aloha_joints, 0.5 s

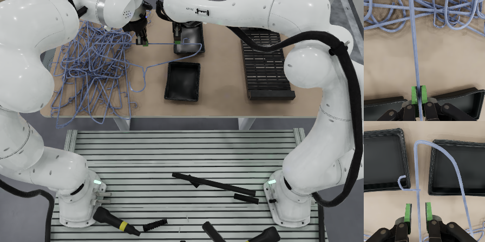R joints 11 31 38 -81 -19 106 141, 538 29 146, -1 0 -100, -100 1 1, 19. L joints -12 5 -12 -118 -3 130 -111, 538 162 123, 9 -9 -99, 100 0 9, 4. Camera -192 7 945, 42 0 -91, 0 -100 0
[-0.206, 0.084, -0.218, -2.066, -0.053, 2.277, -1.945, 0.05, 0.196, 0.549, 0.655, -1.412, -0.330, 1.848, 2.465, 0.24]

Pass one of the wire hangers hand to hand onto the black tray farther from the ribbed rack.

[-0.206, 0.084, -0.218, -2.066, -0.053, 2.278, -1.945, 0.00, 0.202, 0.565, 0.640, -1.457, -0.339, 1.911, 2.475, 0.24]
